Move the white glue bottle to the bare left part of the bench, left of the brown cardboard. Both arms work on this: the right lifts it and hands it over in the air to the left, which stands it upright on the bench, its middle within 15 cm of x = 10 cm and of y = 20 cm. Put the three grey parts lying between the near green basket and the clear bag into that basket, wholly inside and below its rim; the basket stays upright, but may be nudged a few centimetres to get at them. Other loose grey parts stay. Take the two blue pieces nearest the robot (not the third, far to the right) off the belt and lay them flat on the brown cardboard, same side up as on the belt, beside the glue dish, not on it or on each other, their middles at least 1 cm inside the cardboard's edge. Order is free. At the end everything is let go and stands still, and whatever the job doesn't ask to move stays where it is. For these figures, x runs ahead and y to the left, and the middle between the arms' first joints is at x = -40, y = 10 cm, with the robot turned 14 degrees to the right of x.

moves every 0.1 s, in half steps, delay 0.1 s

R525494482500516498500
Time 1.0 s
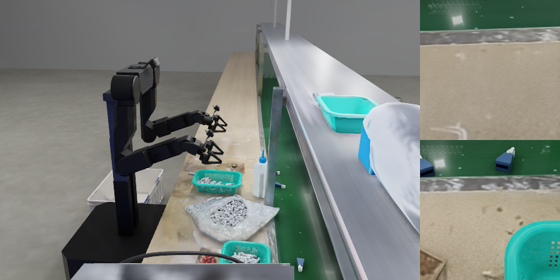C519 R518664651592538491490501401099e403675652 L527665765592538490489501401099e412675788

R547490465498532498500 L500496502
R584482454499548496500 L500494502
R603476440499560494500 L500496500
R606488443501560496500 L500496500
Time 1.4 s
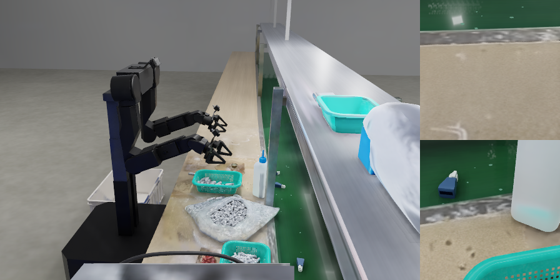C519 R530660640585533459456499410099e419675660 L527665765592538490489501401099e412675788

R600498443502560498500e649462534 L500496502
R579514449500546502500e619460502
R568516456495530505500
R534516476497516507500
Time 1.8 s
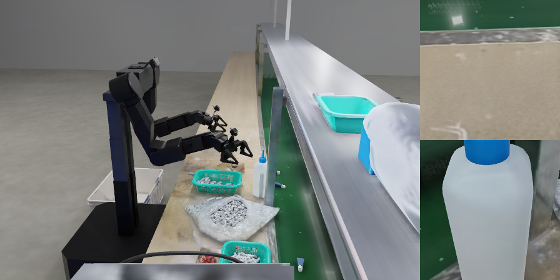C519 R546658628566529431427502431099e441670667 L527665765592538490489501401099e412675788

R515516495501502506500
R502506500e501500494
R498504498
R498504498
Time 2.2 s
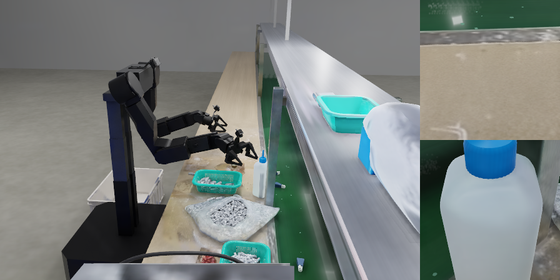C519 R548659628564531430426502433099e446668667 L527665765592538490489501401099e412675788

R499502496
R499502496
R497502497
hold
hold
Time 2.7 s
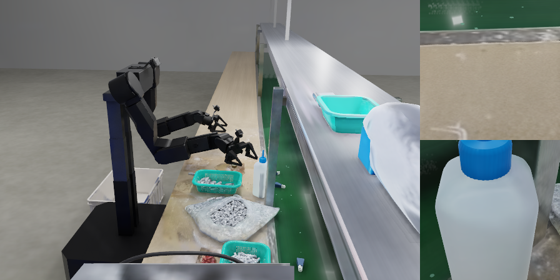C519 R548659627564531430426501433099e446668666 L527665765592538490489501401099e412675788

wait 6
R518506481500496500500
R537512463500490500500
R551512437498496502487
R561500427498502500487e554462441
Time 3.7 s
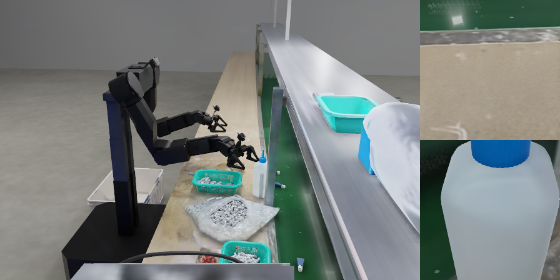C519 R552663622567532433430500429093e448666661 L527665765592538490489501401099e412675788

R560496439500502500487e556460450
R548500448496500501495
R528508479
R514504497
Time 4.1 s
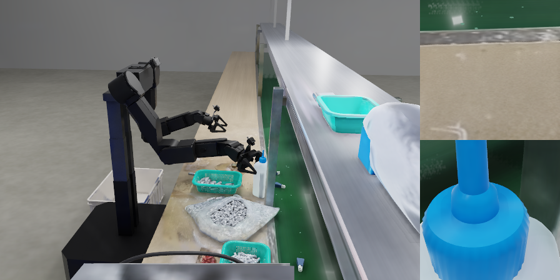C519 R560663613567530433429500429080e454661653 L527665765592538490489501401099e412675788

R508496500502502500460
R508492500502502500460
R506490501502500500460
R505490503500500498460
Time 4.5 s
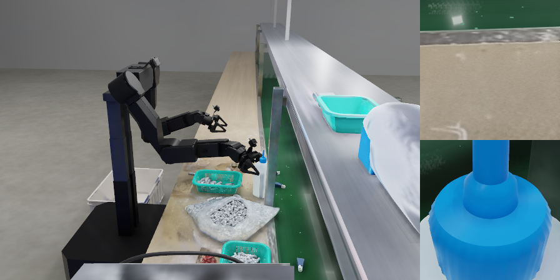C519 R561664612567532433429499429062e456660653 L527665765592538490489501401099e412675788

R502490502500500498460
R503494503502500498460
R502494502
R502494502
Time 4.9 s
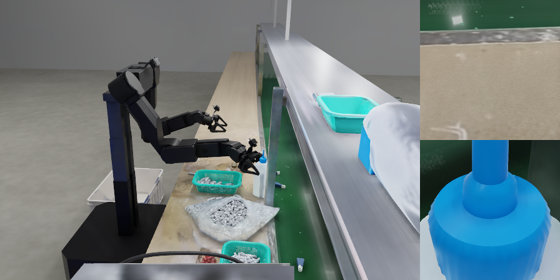C519 R561664613567532433429500429062e456660653 L527665765592538490489501401099e412675788

R502494502
R502496500
R502496500
R502496500
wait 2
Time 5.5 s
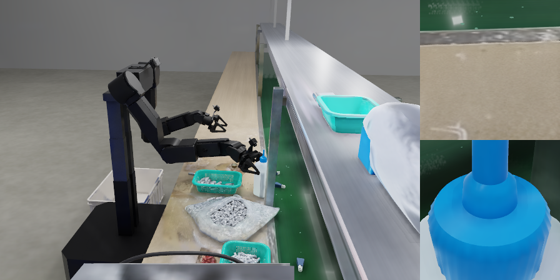C519 R562664613567532433429500429062e456660653 L527665765592538490489501401099e412675788

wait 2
R499472504500490500490 L500498490500506498500
R500442508500480500490 L499496478497514497500
R488400519495468495490 L500494465495524495500
R477386534493460495490 L501492461496528493500
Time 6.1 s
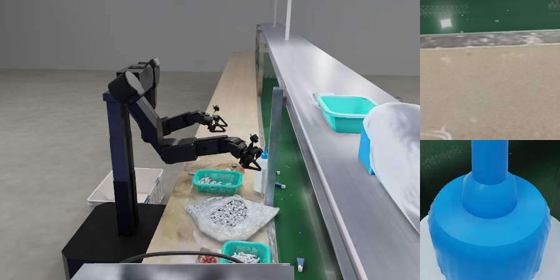C519 R563655617575536445440501420062e454661651 L527664761592535481480497402099e413675790

R468414575494456493490 L500492453498532490500
R465450608496454493490 L501494442496536491500
R462488632498456498490 L504494444496538491500
R460502632498458498490 L506492445496538491500
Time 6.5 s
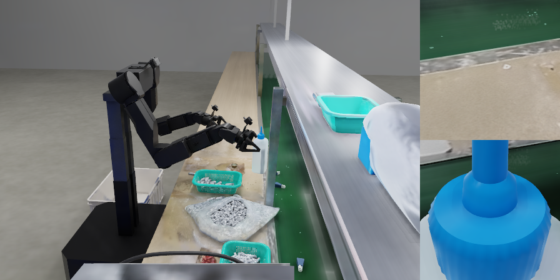C519 R560643632589532467465501406062e448663646 L526661751587527460459495409099e415673795

R463498634500458498490 L505496448496536493500
R463498637500458498490 L504496446496536491500
R464496639500456498490 L507496447496536491500
R463498637500456500490 L507500449496536493500
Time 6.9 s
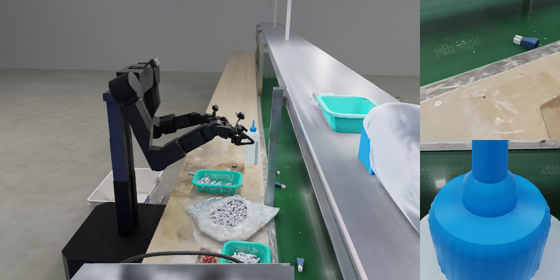C519 R554643662595532498498501400062e442666648 L526658738573516434434495425099e424670802

R463500635500458500490 L512500452496536493500
R461504636502458500490 L512504452496536493500
R461506636502458500490 L517508457499532494500
R462506630500460500490 L520510461499528496500
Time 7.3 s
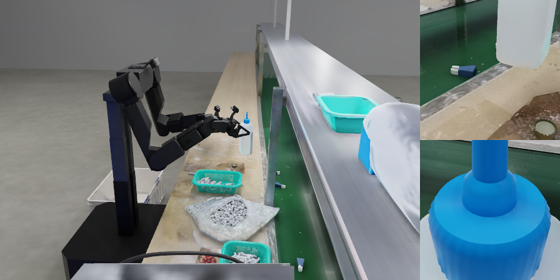C519 R548642688591531526528500404062e442667650 L527656727555508417416498445099e436667804

R468504604500468502490 L518510471499520496500
R473504580500474502490 L516512482500514498500
R485502540502486500490 L509514494502506502500
R493500514 L508514500
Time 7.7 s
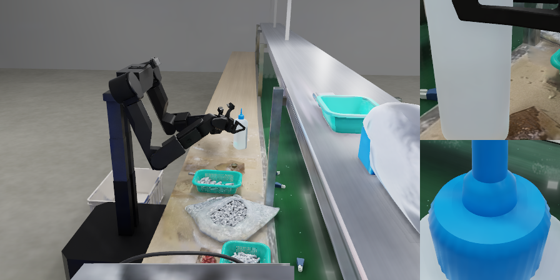C519 R544643704585531542544500410062e443667652 L529656722545504411411499455099e443665804

R497502505 L502506502
R497502505 L500506502
R497502505 L502506502
R497502505 L502506502
R497502505 L502504502
R497502503
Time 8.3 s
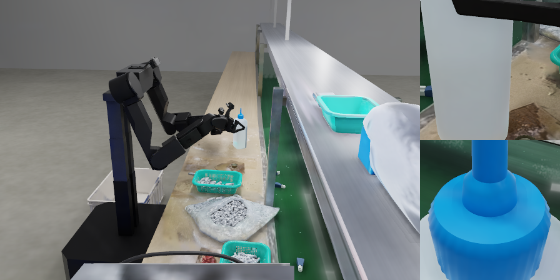C519 R544643704585531542544501410062e443667652 L530656722545504411411499455099e444665804

R497502503
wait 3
L523500476
L547500453
L559494423496500501490
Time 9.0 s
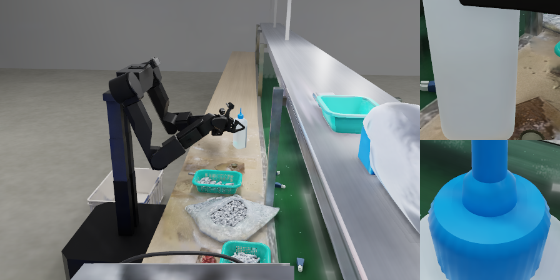C519 R544643704585531543545501410062e443667652 L533658721546508411411501454099e447664803

L553492398492502502490
L537500399493504504488
L531502417497502503494
L514502454
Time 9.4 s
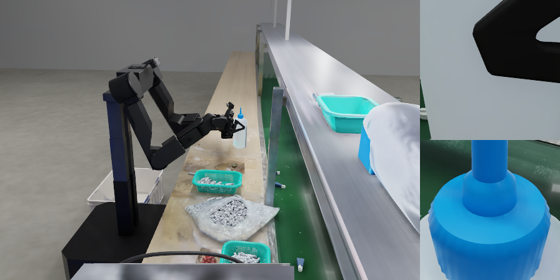C519 R544642704585531543545501411062e443667652 L543657707546507411411502454084e458663792

L500498473
L495498487495502503460
L495498487497502503460
L500498492497498503460
